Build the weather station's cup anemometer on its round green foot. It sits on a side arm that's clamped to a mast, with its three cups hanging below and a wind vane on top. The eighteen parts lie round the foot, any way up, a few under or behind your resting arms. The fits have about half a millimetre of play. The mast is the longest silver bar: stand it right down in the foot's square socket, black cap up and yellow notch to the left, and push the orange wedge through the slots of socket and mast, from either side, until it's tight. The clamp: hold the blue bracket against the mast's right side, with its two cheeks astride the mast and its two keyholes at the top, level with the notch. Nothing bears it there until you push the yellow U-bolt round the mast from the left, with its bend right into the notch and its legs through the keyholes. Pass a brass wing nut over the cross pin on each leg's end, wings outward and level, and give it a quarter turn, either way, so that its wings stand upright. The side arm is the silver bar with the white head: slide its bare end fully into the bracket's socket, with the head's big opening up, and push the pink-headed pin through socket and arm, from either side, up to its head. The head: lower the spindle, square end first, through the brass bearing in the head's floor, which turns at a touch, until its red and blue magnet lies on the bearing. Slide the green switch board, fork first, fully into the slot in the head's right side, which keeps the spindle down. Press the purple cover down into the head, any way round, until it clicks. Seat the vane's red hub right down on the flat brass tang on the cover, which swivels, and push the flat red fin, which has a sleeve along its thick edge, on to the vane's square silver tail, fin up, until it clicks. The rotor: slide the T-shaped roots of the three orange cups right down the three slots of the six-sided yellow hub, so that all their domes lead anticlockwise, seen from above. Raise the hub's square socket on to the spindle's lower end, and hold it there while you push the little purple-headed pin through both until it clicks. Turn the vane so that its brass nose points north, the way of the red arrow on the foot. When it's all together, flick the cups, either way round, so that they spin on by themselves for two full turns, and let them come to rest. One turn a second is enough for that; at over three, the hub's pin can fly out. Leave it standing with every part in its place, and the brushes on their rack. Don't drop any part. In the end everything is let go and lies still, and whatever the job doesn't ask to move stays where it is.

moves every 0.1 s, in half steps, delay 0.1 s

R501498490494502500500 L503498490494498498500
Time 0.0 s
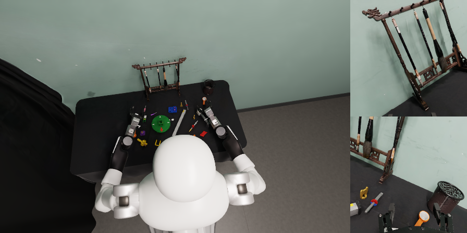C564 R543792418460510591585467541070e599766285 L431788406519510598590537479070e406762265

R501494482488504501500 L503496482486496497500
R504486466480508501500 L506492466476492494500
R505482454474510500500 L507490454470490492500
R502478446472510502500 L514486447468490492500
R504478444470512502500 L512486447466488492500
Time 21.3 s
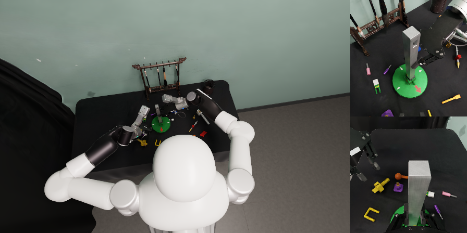C564 R467773388414550488486500599020e575726337 L454770363528582550587500451029e378709277

hold
hold
R500504500502500502490
R500510500
R500510500
R500504502
R502504502
R502504502
R500504502
R500504502
R502504502
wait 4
R502508500500502500490
R502514500
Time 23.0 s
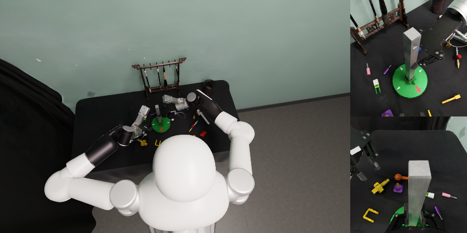C564 R466774387413548488486499599020e575727336 L454770363528582550587500451029e378709277

R502516498
R502520498
R504524498
R504526496
R506526496
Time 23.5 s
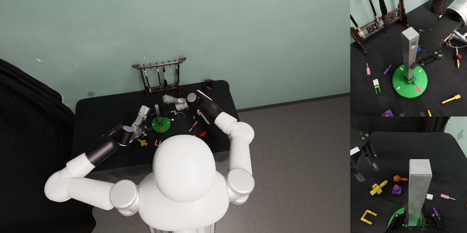C564 R466774388412547489486498599020e575728336 L454770363528582550587500451029e378709277

R506526496
R506526496
R506526496
R506526494
R508526495
R508526495
R508526495
R508526495
R508526495
R508526495
R508526495
R508526495
R506518496498502496490
R504510498
R502502498500500498490
R502496500500500500490
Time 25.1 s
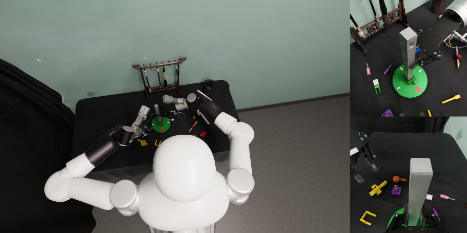C564 R465774388412547489487498599020e575728336 L454770363528582550587500451029e378709277

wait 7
R504500496
R508502495500496502490
R504502494
hold
hold
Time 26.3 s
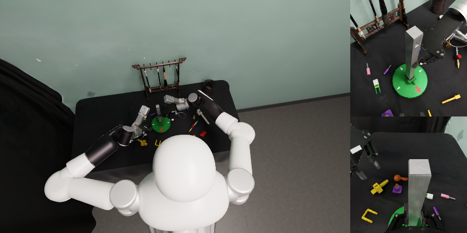C564 R467774388412546488486498599020e576728336 L454770363528582550587500451029e378709277

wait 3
R496504498
R494506496
R496506496
R500506498
R500506498
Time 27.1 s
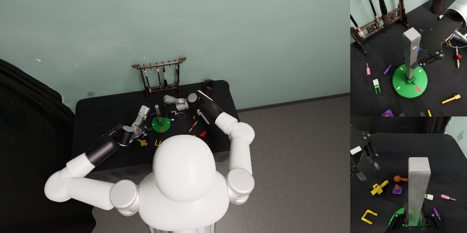C564 R466774388412546488486498599020e575728336 L454770363528582550587500451029e378709277

R500506498
R500506498
R500506498
R500506498
R500506498
R500506498
R500506498
R500506498
R500506498
R502506498
R502510498500502496490
R504514498
R506514498
R506514498
R506514498
R506514498
R506512498
R506512498
R506514498
R506514498
R506514498
R506514498
R506514498
R506514498
R506514498
R510516499
R512520499498500496490
R512520499
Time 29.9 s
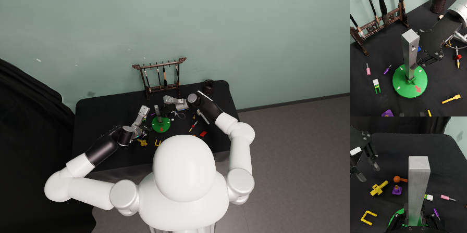C564 R466774387412546489486498599020e576728336 L454770363528582550587500451029e378709277

R512520499
R510520499
R510520499
R510520499
R510520499
R510518499
R510518499
R510520499
R510520499
R510520499
R510518499
R510520499
R512522499
R516526499496500494490
R514526499496500494490
R512526499496500494490
R510524497
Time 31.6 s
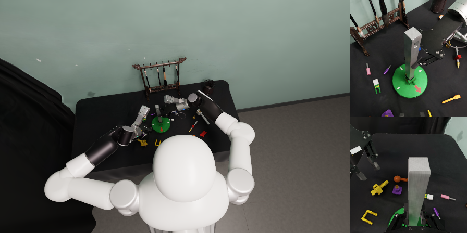C564 R467774388412545488486498599020e576728336 L454770363528582550587500451029e378709277

R510524497
R510524497
R510524497
R510524497
R510524497
R510524497
R510524497
R510524497
R510524497
R510524497
R510530495500500494490
R510534495500500494490
R510538495498500494490
R512540497499500492490
R512544497499502492490
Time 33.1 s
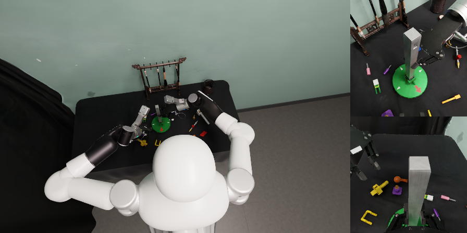C564 R466774388411544488486498599020e576728336 L454770363528582550587500451029e378709277

R512548495499502492490
R514546495497502490490
R516546495497500490490
R516546495497500490490
R516546495497502490490
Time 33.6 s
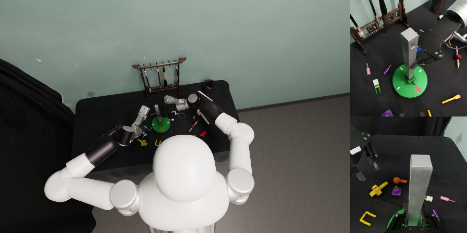C564 R466774388411544489486497599020e575729336 L454770363528582550587500451029e378709277

R516546495497502490490
R517546493497502490490
R517546493497500490490
R517546493497500490490
R517546493497500488490
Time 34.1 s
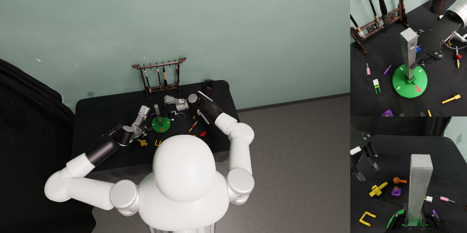C564 R466774388411543489486497599020e575729336 L454770363528582550587500451029e378709277

R517546493497502488490
R517546493497502490490
R519546493497500490490
R519546493497500490490
R500500500500500500490
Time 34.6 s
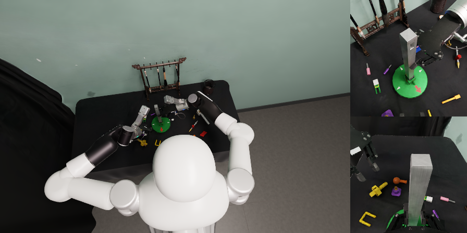C564 R466774388411543489486497599020e575729336 L454770363528582550587500451029e378709277

hold
R502494500
R502496500
R502496500
R502496502
R502496502
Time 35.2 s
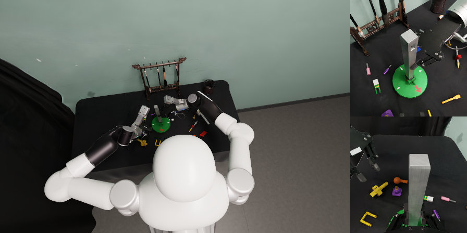C564 R466774387411544489486498599020e575729336 L454770363528582550587500451029e378709277

R502494502
R502494502
R502492502
R500494500
R500496500
R498496500
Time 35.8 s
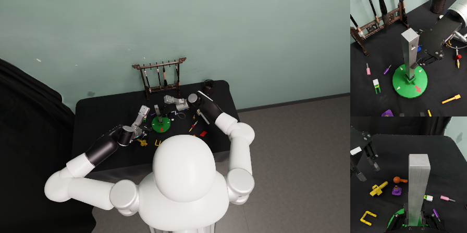C564 R466774388411544489486497599020e576729336 L454770363528582550587500451029e378709277

R498496500
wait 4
R502502498498500504490
R504506496495500508490
R506510498496500506490
R504508500
hold
hold
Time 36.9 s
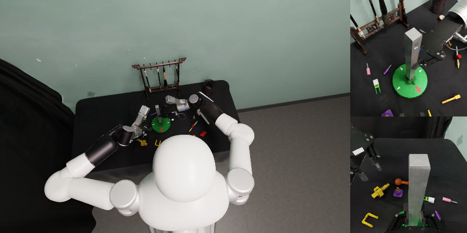C564 R466774387409541487486499599020e576730335 L454770363528582550587500451029e378709277

hold
R500506500
R500510500
R500514500
R502516500
R502518498
R502520498
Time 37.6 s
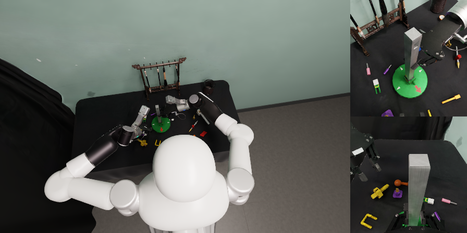C564 R466774387409539488486498599020e575731335 L454770363528582550587500451029e378709277

R502524498
R504526498
R504526498
R506526498
R506526498500502494490
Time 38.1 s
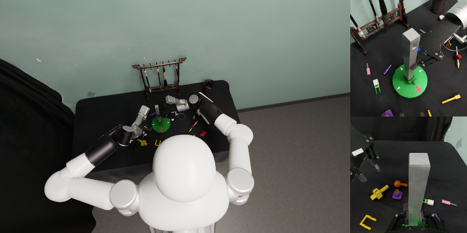C564 R466774387408538487486498599020e575731335 L454770363528582550587500451029e378709277

R508526499500502494490
R508526497498502494490
R508526497498500494490
R510526497498500494490
R510526499498500494490
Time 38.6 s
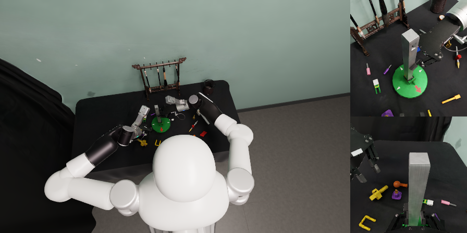C564 R465774387408538488486497599020e575731335 L454770363528582550587500451029e378709277

R508526499498500494490
R508526499498502494490
R508526497498502494490
R510526497498500494490
R510526497498500494490
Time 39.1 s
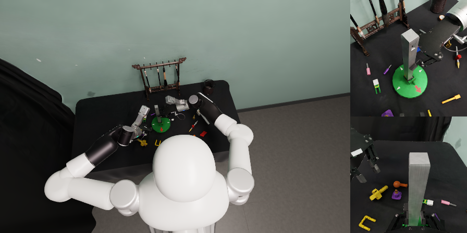C564 R465774387408538488486497599020e575731335 L454770363528582550587500451029e378709277

R508526499498500494490
R506518498
R504510498500500496490
R502502500500500498490
R500496500500500500490
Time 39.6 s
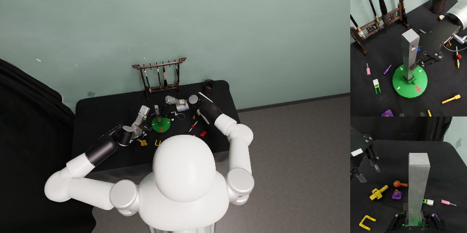C564 R465774387408539488486497599020e575731335 L454770363528582550587500451029e378709277

hold
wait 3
R506502502
R512504503498502500490
R510504503
R504504500
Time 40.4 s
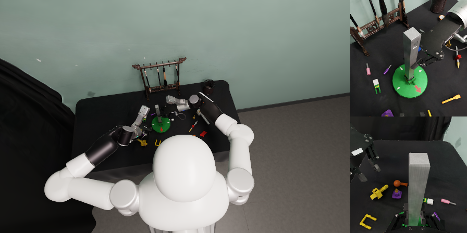C564 R466774388408539488487498599020e575731335 L454770363528582550587500451029e378709277

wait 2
R500506498
R500508498498498498490
R500508498
R500508498
R500508498
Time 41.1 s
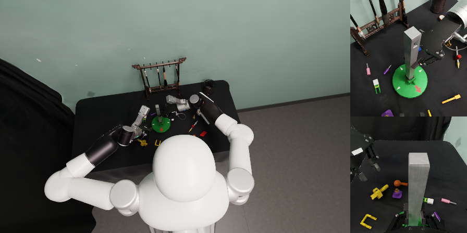C564 R467774388408538488486499599020e575731335 L454770363528582550587500451029e378709277

R500506498
R500506498
R500506498
R500506498
R500506498
R502506498
R502506498
R502506498
R502506498
R502506498
R502512498
R502516496
R502520496
R502524498
R502528498
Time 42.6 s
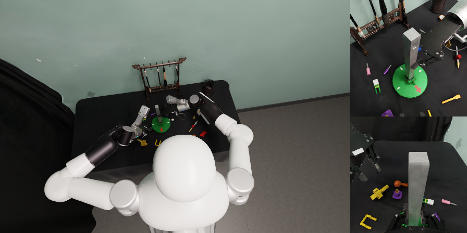C564 R466774388408537487486498599020e575731335 L454770363528582550587500451029e378709277

R506530498
R508530499
R510530499498502494490
R510530499498502494490
R510530499498502494490
R510530499498502494490
R510530499498502494490
R512530499498502494490
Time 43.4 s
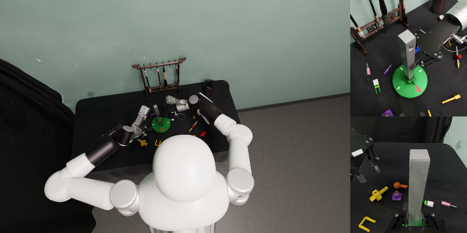C564 R465774388408536488486497599020e574732335 L454770363528582550587500451029e378709277

R512530499498502494490
R512530499498502494490
R512530499498502494490
R512530499498502494490
R512530499498502494490
R512530499498502494490
R508522499
R506514498498500496490
R504506498500500498490
R502500498
hold
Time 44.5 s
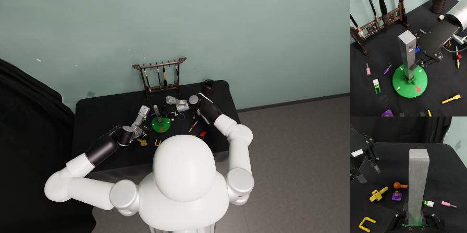C564 R465774387408536488486497599020e574732335 L454770363528582550587500451029e378709277

hold
R504502500
R504502500
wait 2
R506502502498500504490
R508504503498500506490
R508504503497502508490
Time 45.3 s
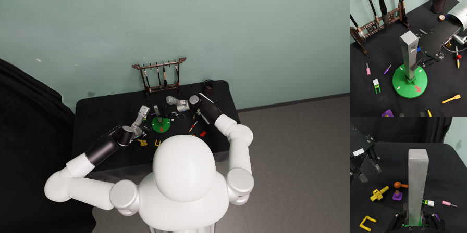C564 R466774387407536487486498599020e575732335 L454770363528582550587500451029e378709277

R508504503495502508490
R506504500
R502504500
R500504498
R500504498
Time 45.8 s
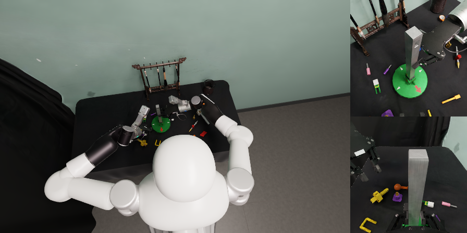C564 R467774388406532488487499599020e575733334 L454770363528582550587500451029e378709277

R500504498
R500504498
R500504498
R500504498
R500504498
R500504498
R500504498
R500504498
R500504498
R498506498
R498510496500498498490
R498508496
R498508498
R500508498
R500508498
R500508498
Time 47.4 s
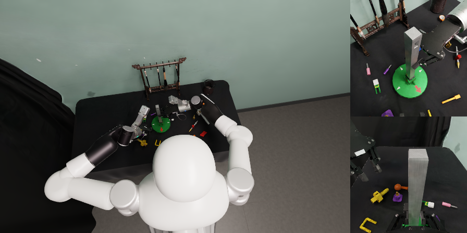C564 R467774388406532487486499599020e575734334 L454770363528582550587500451029e378709277

R500508498
R500508498
R500508498
R500508498
R500508498
R500508498
R500508498
R500508498
R500514496
R500520496
R500524496
R500526496
R504530498
R504534498
R506532498
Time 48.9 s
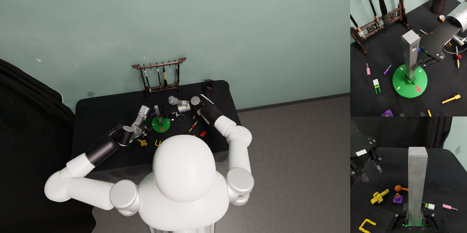C564 R466774387406530486485498599020e574734334 L454770363528582550587500451029e378709277

R508532501498502494490
R508530501498502494490
R508530501496502494490
R508530501496502494490
R508530499498502494490
R508530499498502494490
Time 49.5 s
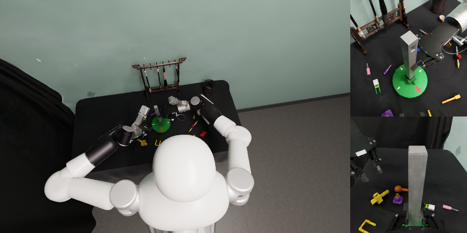C564 R466774387405529486485498599020e573734334 L454770363528582550587500451029e378709277

R508530499498502494490
R508530499498502494490
R508530499498502494490
R510530499498502494490
R510530499498502494490
R510530499498502494490
R506522498
R504514498498500496490
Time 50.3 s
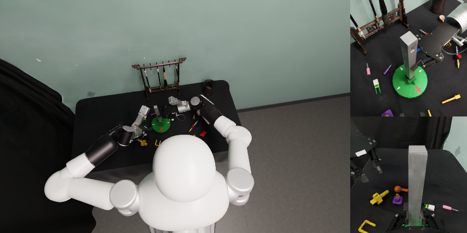C564 R465774387405529487485498599020e574734334 L454770363528582550587500451029e378709277

R502506498
R500498498500498500490
hold
hold
hold
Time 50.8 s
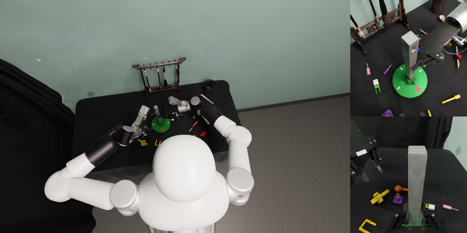C564 R466774387406530486485498599020e574734334 L454770363528582550587500451029e378709277

hold
R500500498498502502490
R500502500498502504490
R502504500498502506490
R502506500496502506490
R500504500
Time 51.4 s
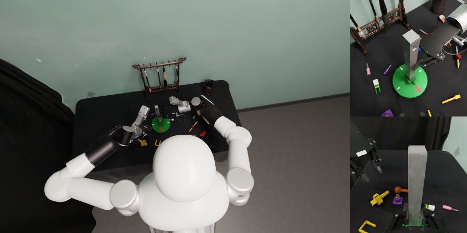C564 R466774387405527487486499599020e574735333 L454770363528582550587500451029e378709277

R498504498
R498504496
R498504496
R500504498
R500504498
R500504498
R500504498
R500504498
R500504496
R500504496
R500504498
R500504498
R500506496
R502508496500500502490
R502508496
R502508498
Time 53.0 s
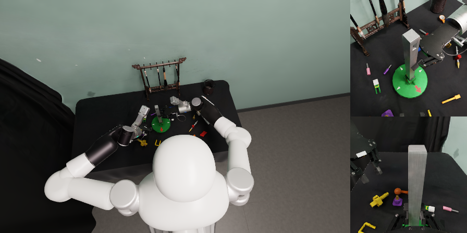C564 R466774387404525487486499599020e574736333 L454770363528582550587500451029e378709277

R500508498
R500508498
R500508498
R502508498
R502508498
R502508498
R502508498
R502508498
R502508498
R502508498
R502508498
R502508498
R504510498496500500490
R504510498
R502510496
R502510496
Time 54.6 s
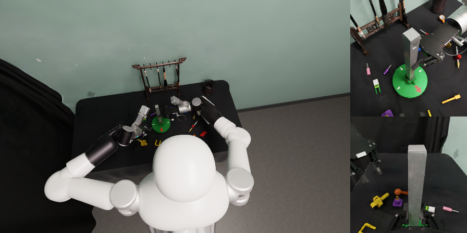C564 R466774387404524487486500599020e573736333 L454770363528582550587500451029e378709277

R502510496
R502510496
R502510496
R502510496
R502510496
R502510496
R502510496
R502510496
R502510496
R502510496
R502514496
R502518496
R500520496
R500524494500500496490
R504526494
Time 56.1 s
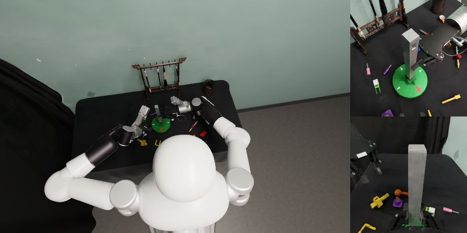C564 R466774387404523487486499599020e573737333 L454770363528582550587500451029e378709277

R504530496
R506530496
R506530496498500494490
R508528497496500494490
R508528499496502494490
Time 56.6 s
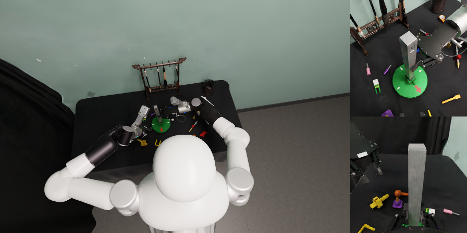C564 R465774387404522486485498599020e572737333 L454770363528582550587500451029e378709277

R510528499498502494490
R510528497498502494490
R510528497498502494490
R510528497496500494490
R510528499496500494490
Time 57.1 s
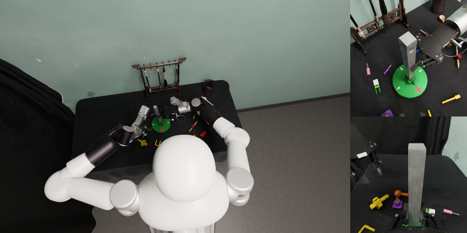C564 R465774387403522486486498599020e572737333 L454770363528582550587500451029e378709277

R510528499498500494490
R508528497499502492490
R508528497499502492490
R510528497498500494490
R510528497498500494490
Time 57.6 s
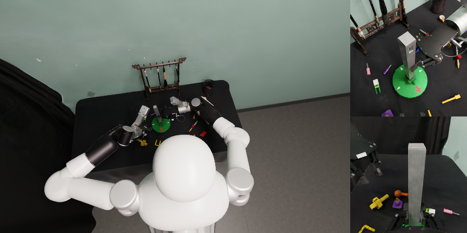C564 R465774387404523486486498599020e572737333 L454770363528582550587500451029e378709277

R510528499498500494490
R510528499498502494490
R510528499496502494490
R510528499496502494490
R510528499496502494490
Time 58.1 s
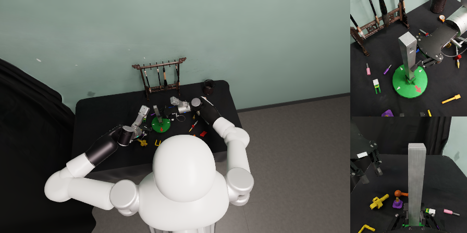C564 R465774387404522486486498599020e572737333 L454770363528582550587500451029e378709277

R508520497498500494490
R504510496
R502502496498500496490
R502494496
R502496496
R500498496
hold
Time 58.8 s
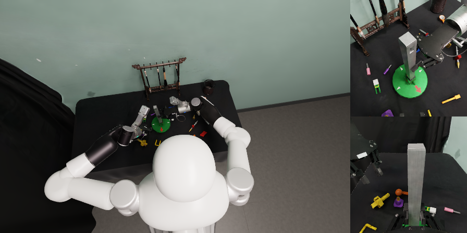C564 R465774387404525486486500599020e573736333 L454770363528582550587500451029e378709276

hold
L512522499507508490500
L522542498513516481500
L529564484514524471500
L537568484518528465500
L537566482519530463500
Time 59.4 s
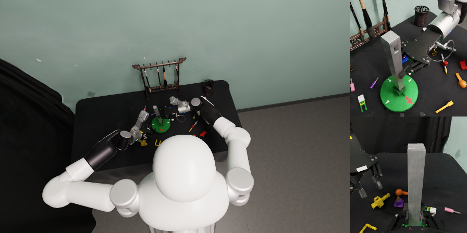C564 R465774386404525486486500599020e573736333 L461776363549568554578493438029e377711272

L539558481521532461500
L541542485521532461500
L543534483521532461500
L547516487523530461500
L547508487523532461500
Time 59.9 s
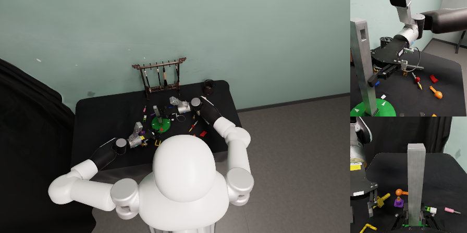C564 R465774386404525486485500599020e573736333 L472784360583532546552486416029e379719275

L545494489520530465500
L541486493518526469500
R502474502498502504490 L528484496514516477500
R502448504496502506490 L518490499509510487500
R509430517481512517490 L508496499502504494500
